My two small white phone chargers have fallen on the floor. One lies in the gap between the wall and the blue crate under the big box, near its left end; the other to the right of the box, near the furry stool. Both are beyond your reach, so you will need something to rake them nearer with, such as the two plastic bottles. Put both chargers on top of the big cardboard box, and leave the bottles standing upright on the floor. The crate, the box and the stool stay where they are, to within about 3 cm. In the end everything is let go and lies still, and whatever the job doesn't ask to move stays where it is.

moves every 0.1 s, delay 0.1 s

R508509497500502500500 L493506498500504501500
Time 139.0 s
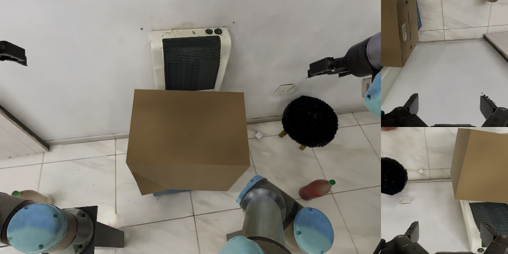C561 R599620361495589546401500490087 L390622361496588547400500492087

R516519494499503501500 L487513496499508503500
R530536489499505501500 L475525492499516506500
R537545486498506502500 L468532490499521507500
R543553483498508501500 L461539488499525508500
R544554482498507501500 L461541488498525508500
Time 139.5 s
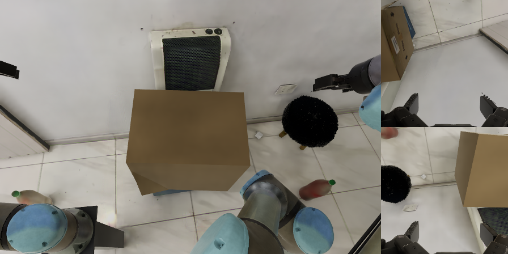C561 R610634356497590544400498497087 L381631358500589546401493514087

R544556480499506501500 L461544487498526509500
R544556479499506502500 L462544487498526509500
R543556479499506501500 L463547486498526509500
R543556479499505501500 L463548487498525509500
R542557479499504501500 L464551486499526509500
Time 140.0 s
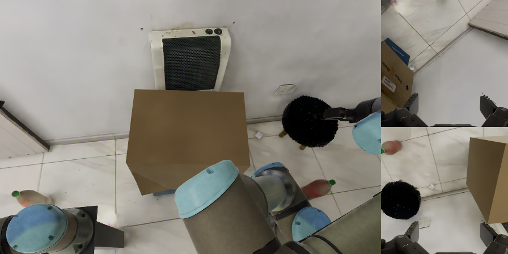C561 R632662346500591542400496508087 L362654351506591542420480556087

R542558478499504501500 L465552487499526509500
R541559479499504501500 L467555486498526509500
R541559478499505501500 L468556487498526509500
R540559479499505501500 L469558486498526508500
R540559479499505501500 L470559486498525508500
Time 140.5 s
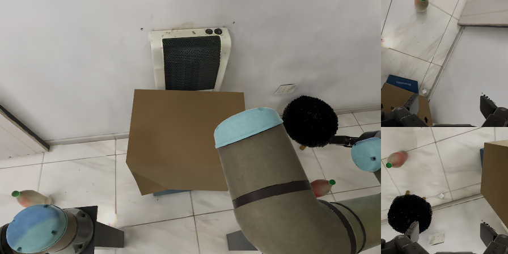C561 R650686337501591541401495514087 L348676346509593537449472582087

R539560481498506502500 L473561486498524508500
R539560481498507502500 L474561487499524508500
R539561483498508502500 L476563487499524508500
R539561483498508502500 L477563487498523508500
R538562486498510503500 L479564487498523508500
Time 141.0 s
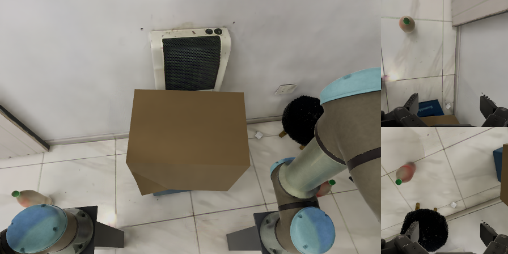C561 R668714328503592538403493525087 L335704340510595531488470595087

R538562487497511503500 L479563487498523508500
R540562490497513503500 L480564487499522507500
R540562491496514503500 L480564487498522507500
R539563495496517504500 L481565487498522507500
R538564497495519504500 L481564488498522508500
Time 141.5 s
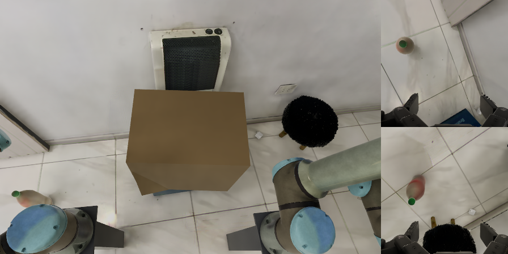C561 R687743323506594533411491544087 L326734334509596525526474593087

R538564502495521505500 L480563488499522508500
R538564504494523505500 L479564488499522508500
R537563509494526506500 L479564487499522508500
R536562511493528506500 L479563487498522507500
R534558514493529506500 L477562487498523508500
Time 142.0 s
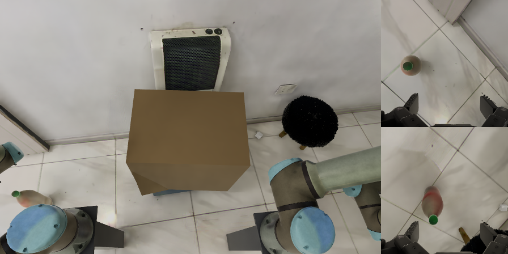C561 R706775325508598520437489577087 L316766328504598520563482575087

R531554516493528506500 L476562488498523508500
R528550518493528507500 L474562487499524508500
R527547519493528507500 L473562487499524508500
R524543520493528506500 L472558487499524508500
R522540520494527506500 L473555487498523508500
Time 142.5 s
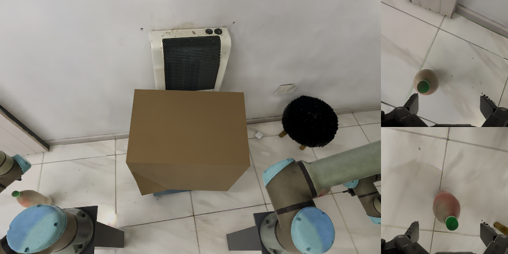C561 R719795332505600507474494596087 L305791323499598518587492549087

R516531516495521505500 L478541490498518506500
R513523512496516504500 L484531492499513505500
R505512506498508501500 L492514496500506502500
R502505503499503500500 L497507498500503501500
hold
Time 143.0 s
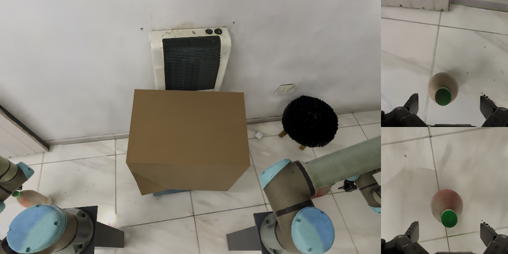C561 R725806338500600500501500600087 L297807319495598517596500529087

hold
hold
hold
R500509500500500500470 L496508499
R501519501500500500470 L492517498
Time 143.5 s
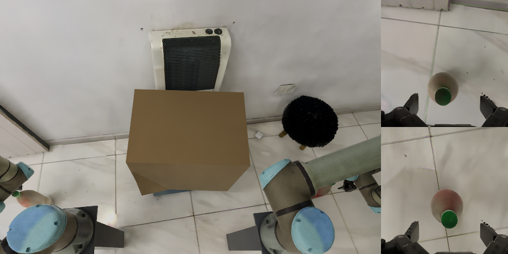C561 R725807338500600500501500600087 L297807319495598517596500528087

R501529501500500500471 L493528497500500500470
R501533501500500500486 L497533497500500500470
R500531501 L500531498500500500470
R500527501 L500526499500500500486
R499514501500500500460 L500514499500499500460
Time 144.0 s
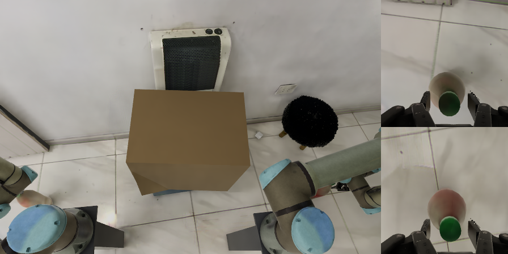C561 R725819338500600500501500600057 L295819319495598517596500528057

R499506500500500500460 L500506500500499500460
R499499500500500500460 L500500500500500500460
R500499500500500500460 L500500500500500500460
R500499500500501500467 L500499499500500500468
R500499500500501500467 L500499499500500500469
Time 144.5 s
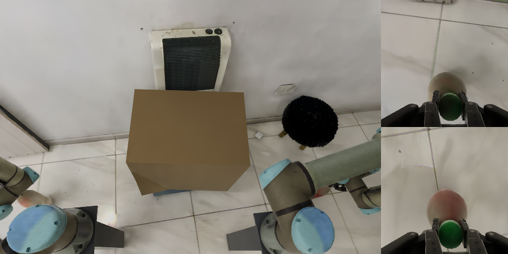C561 R725822339500600500501500600032 L295822319495598517596500529030

R500489500500500500467 L500489500500500500469
R500478500 L500479500500500500469
R501471500 L500471500
R501472500 L500472500
R501483500 L499483500
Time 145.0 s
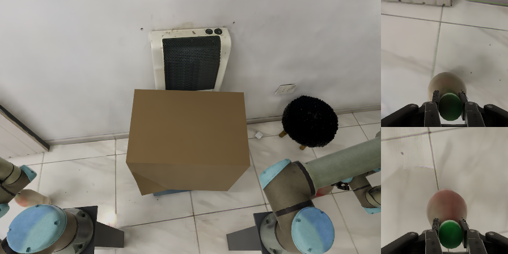C561 R725815339500600500501500600032 L295815318495598517596500529030

R501493500 L499493500
hold
hold
R494500503501500500490 L510499508501500497490
R487500507503500500490 L520499517501500495490
R475500512505500500490 L538499534503500490490
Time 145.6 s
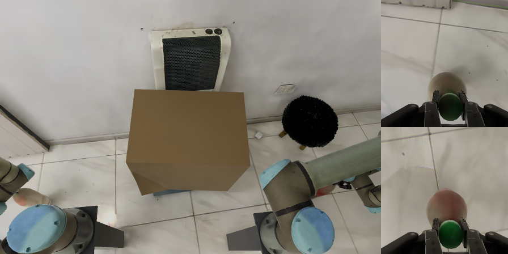C561 R724812339500600501501499600032 L297812320497598517596498529030

R470498516507501500490 L547499543503501487490
R461497520509501500490 L554499552505501484490
R457496522511500500490 L553500554505501484490
R453497523512500500490 L552503557505500484490
R454497522512500500490 L553506557504500483490
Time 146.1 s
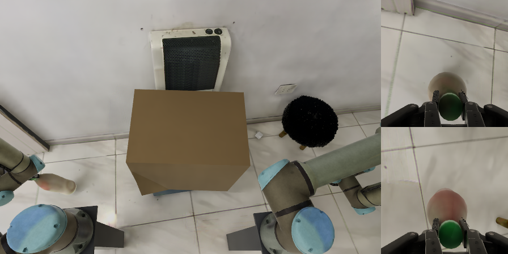C561 R708811347500599514501486599032 L319811341518595524593476527030

R453498523512500500490 L552507557504500482490
R452499523513500500490 L551508557505500482490
R453500525514500500490 L551510557505500482490
R453501525515500501490 L551512557505501482490
R455502527515500501490 L552514556505501482490
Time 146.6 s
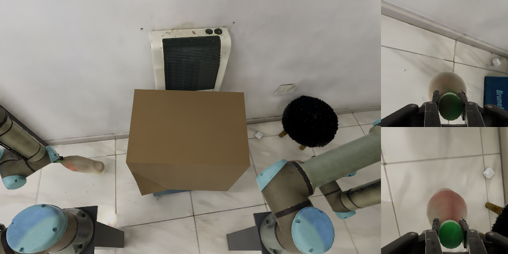C561 R685810359501593537501463593032 L345815370546583531581446523030

R455503528515500501490 L553515554505501483490
R458506532516500500490 L555516552504500483490
R459507534517500500490 L555517551504500483490
R465511537517500500490 L556519548504500484490
R468513539517500500490 L558520546505501485490
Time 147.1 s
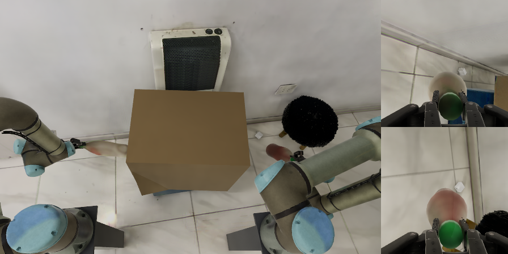C561 R668812373501582557501443582032 L367822392565567536565427519030

R476518542516500500490 L561522541504501486490
R480521543516500501490 L562523539504501486490
R489524544514500501490 L564524534503500487490
R494525543513500501490 L565524531503500488490
R500524539510500500490 L566525525503500489490
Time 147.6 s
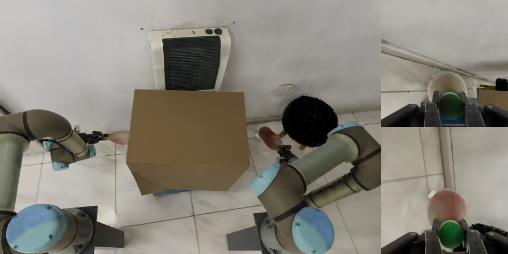C561 R659821392500565576501424565032 L394832411578549539548413513030

R502522533509500500490 L565525522503501490490
R503517524506500500490 L552520514502501493490
R502513517504500500490 L539515510501500495490
R500506509 L519507504
R499503503 L508504501
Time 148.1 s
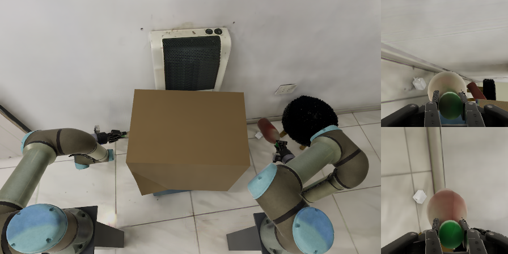C561 R661829405501556583500417556032 L418841419583537540537408510030

hold
hold
hold
R502510501500496501490 L500507500
R505520503500493501490 L499515500
R505528505500495500490 L499523500
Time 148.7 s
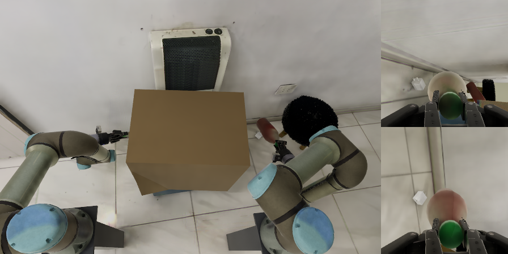C561 R661831406498556583499417556032 L419843419584537541536407509030

R501530505 L499524499
R499529505 L500523499
R499528505 L500522498
R499517494 L489514496
R499508483 L479506493
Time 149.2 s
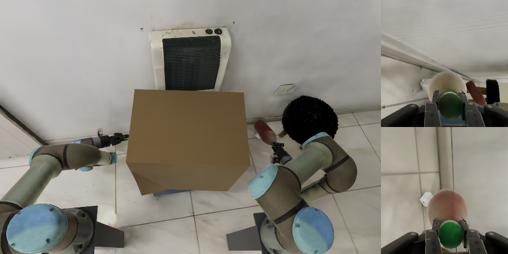C561 R662844408496556583497417556032 L418852419584537541536407509030

R501500467 L463501490
R503500461 L455499491
R504499455 L449499489
R504499455 L449498489
R503499453 L449499488
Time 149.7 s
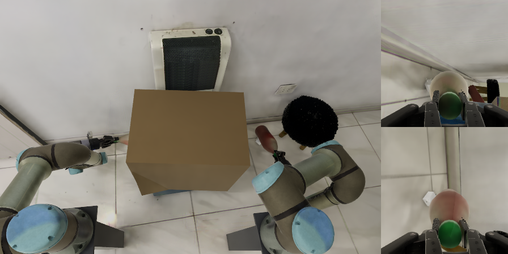C561 R662845392496556583498417556032 L400854415584537540536407510030

R504499453 L448499489
R504499453 L448499489
R504499454 L448498489
R504499455 L449499488
R504499456 L450499488
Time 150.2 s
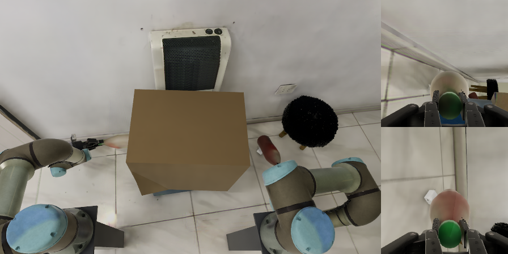C561 R663845370496556583498417556032 L377854409584537540536407510030

R504499465 L459499491
R503499472 L467499494
R502486489 L485486499
R502473499 L497473501
R501465507 L506464504
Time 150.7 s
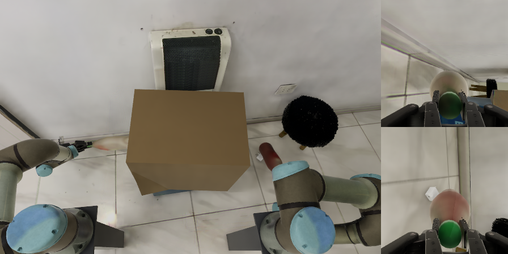C561 R664842357496556583498417556032 L362851405584537541536407510030

R501466507 L507465504
R501479505 L504478503
R501491502 L501490502
hold
hold
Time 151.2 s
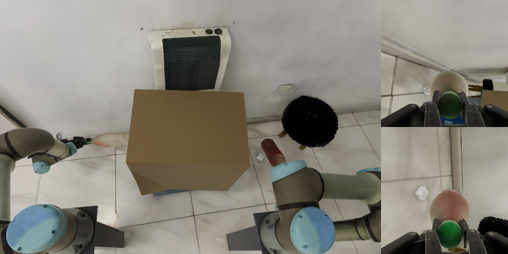C561 R664832359496556583498417556032 L364841406584537541536407510030

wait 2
R504496496497500500490 L494497490499500503490
R508493492494500500490 L486495481498500507490
R518486486489499500490 L472487465496500514490
R523482483486499499490 L463482457495500518490
R532476481481499499490 L458475449494500520490
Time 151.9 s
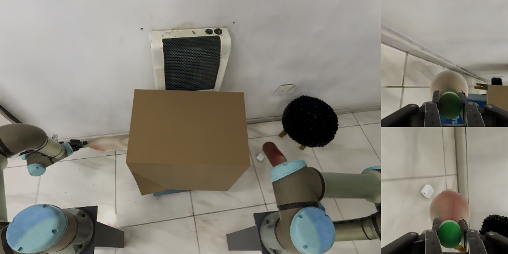C561 R669828355495566575497425566032 L356838395577550538549414514030

R536474481479500499490 L457473449495500520490
R542473484478500499490 L457470448495501520490
R544475485479500499490 L456470448495500521490
R547478488479500499490 L457469448494500521490
R548479489478500499490 L457470448494500521490
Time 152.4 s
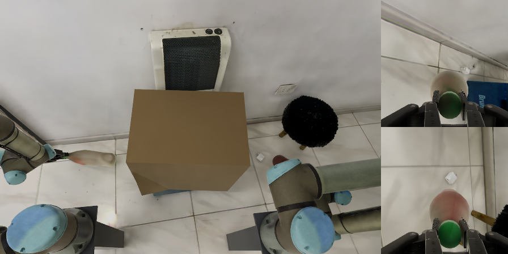C561 R685818348496585552497448585032 L339826373559573533572433520030

R550483491478499499490 L457471447494500521490
R551485491478499499490 L456472447495500521490
R552491491479500499490 L455475446494500521490
R551494491479500499490 L454478445494500522490
R549500491479500499490 L454485443494500522490
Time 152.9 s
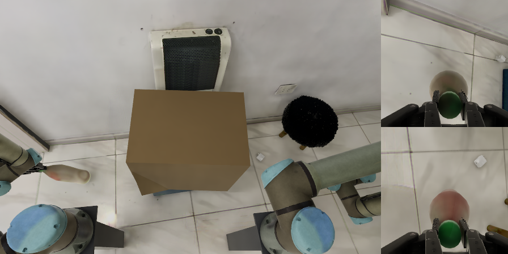C561 R707812342496598519496481598032 L319814348532592525589463525030

R547503491480499499490 L454490442494500523490
R537509493484500499490 L455499444494500522490
R526514493488500499490 L456504446494500521490
R512516497493500499490 L468514460496500515490
R505515499497500500490 L480519473497500510490
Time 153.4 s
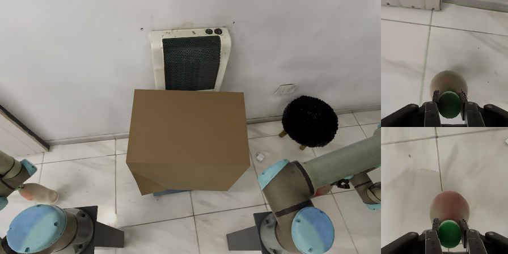C561 R725816338498600492495508600032 L297813321496599515596500526030

R500513500 L492521489499500504490
R500513500 L497518495
R501508500 L500511499
R501504500 L500504500
hold
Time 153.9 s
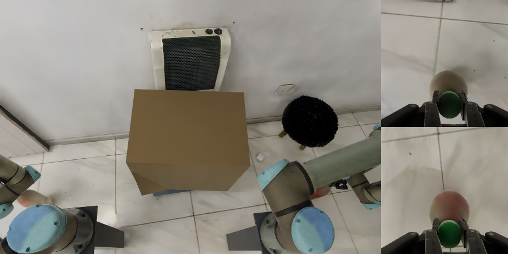C561 R725821338497600492495508600032 L295820318493599514596503526030

hold
hold
R500500500500500500526 L499500500500500500528
R500500500500500500526 L499500500500500500528
R500499500500500500526 L500499500500500500528
R500499500500500500520 L500499500500500500522
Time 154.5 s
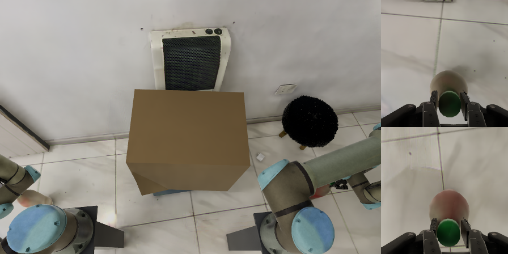C561 R725821338497600492495508600050 L295820318493599514596503526049

R500492500500500500507 L500487500500500500508
R501484500 L499474500
R501472501 L513473510498497498511
R500466502 L526481519497494497511
R488481513500504499515 L544503532495490495511
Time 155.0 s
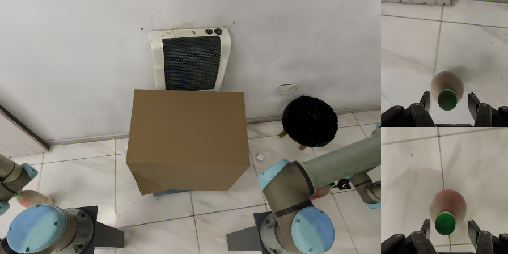C561 R725813338497600492495508600057 L299812322494599512596502529067

R475499524500508499515 L550518537494489494500
R467517532501510499515 L556530541493488492500
R465523531501510499500 L556531540493488492500
R466528531501511499500 L556531539494487492500
R466528531501511499500 L556531540494487493500
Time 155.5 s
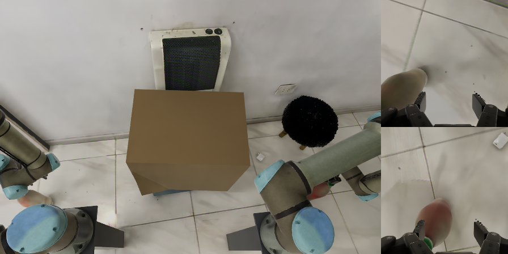C561 R713817349497600493508507599072 L321821338503600503589496545069

R468529531501511499500 L556530540493487493500
R468529530501510499500 L556530540493488493500
R469530530501510499500 L556530540493488492500
R469531530501510500500 L556531540494488492500
R469532530501511500500 L556530540494487492500
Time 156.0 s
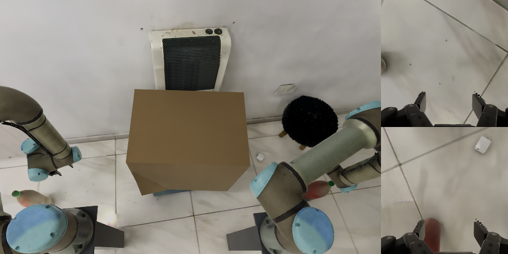C561 R698830363498600495525506597072 L346835357514599495577492563069

R469532529501511499500 L556530539494487493500
R469532529501510499500 L556530539493488493500
R470532529501510499500 L556531539493488493500
R470533529501510500500 L556531539493488492500
R469533528501510499500 L556530539493487492500
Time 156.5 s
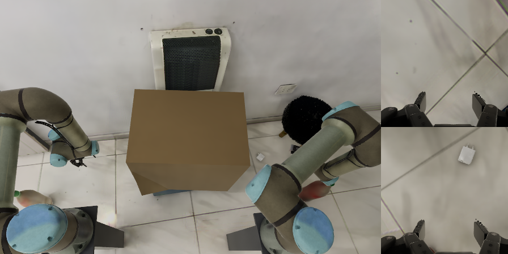C561 R683847378498600497543504590072 L374850377529595489560491579069

R470533529501510499500 L556530539493488493500
R470533529501510499500 L556530539493488493500
R470533529501511500500 L556531538494488493500
R469534528501510500500 L556531538494487492500
R469533528500510499500 L556531538493487493500
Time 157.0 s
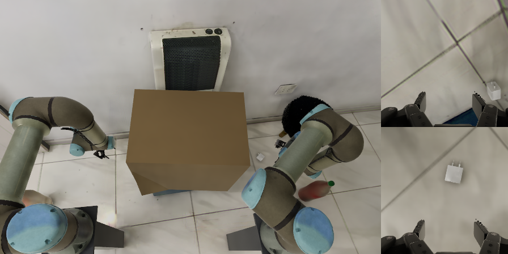C561 R671860390499600499556502583072 L397862395541590487544493590069

R469533528500510499500 L556530539493488493500
R472529526500510499500 L554529537493488493500
R474526523501509500500 L553529535494488493500
R480518517501506500500 L541523527495491494500
R485514512501504500500 L531518519496494496500
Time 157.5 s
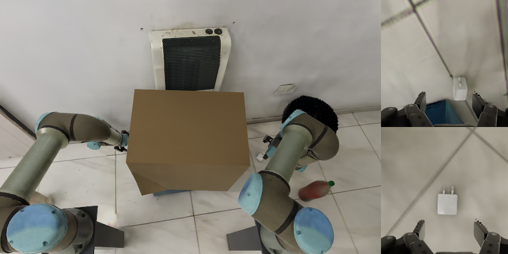C561 R659873402500600500568501574072 L422875413553584488525498597069

R493507506 L515509508498497498500
R496504503 L507505502
L501501498
hold
hold
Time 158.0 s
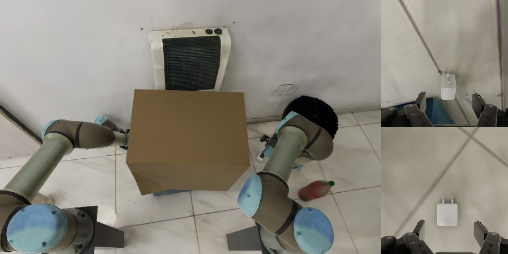C561 R656876404500600500569500572072 L427878417556582488521500598069

hold
R500511500 L507510498
R500522499 L514519496500501500500
R500533499 L521528495499502500500
R500535498 L522529494499503500500
R501534499 L521528494
R501530498 L519526494
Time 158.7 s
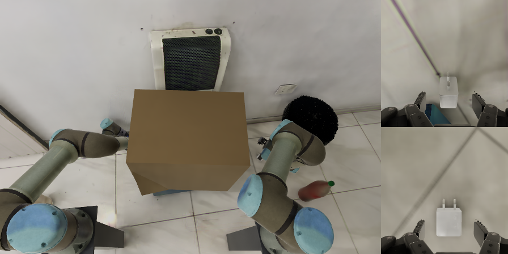C561 R656888404500600500569500572072 L435887415556582487523500597069

R501517499500500500460 L511516496500501500460
R500507499500500500460 L504507497500501500460
R500499500500500500460 L500500499500501500460
R501499500500500500460 L500499501500500500460
R501499500500500500460 L500498503500500500463
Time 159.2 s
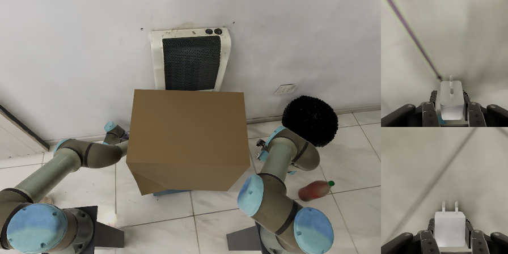C561 R656893404500600500569500572042 L438893414556582486524500597033

R501499500500500500460 L500499501500500500470
R501489500500500500460 L500489501500500500470
R501479500 L500479501500500500470
R502472502 L500472502
R502472503 L500473502
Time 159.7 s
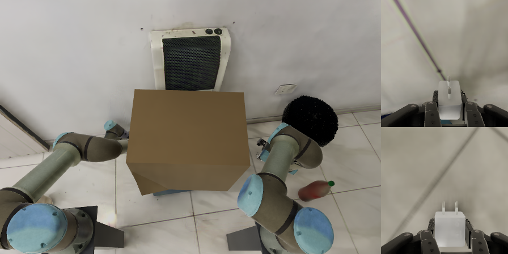C561 R655889403499600500569500572042 L438888414556582485524501597030

R502482502 L500483501
R501492502 L500492501
hold
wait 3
R494489498 L497489497
R489477496 L494478494
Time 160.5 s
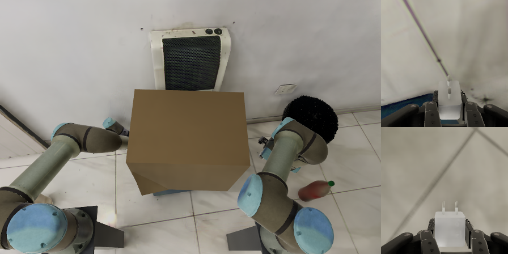C561 R656883404500600500569500572042 L438882414556582485524501597030

R480455494 L488457491
R477442495 L485444490
R475431493 L483433488
R477429493 L483431489
R480426493 L483430490
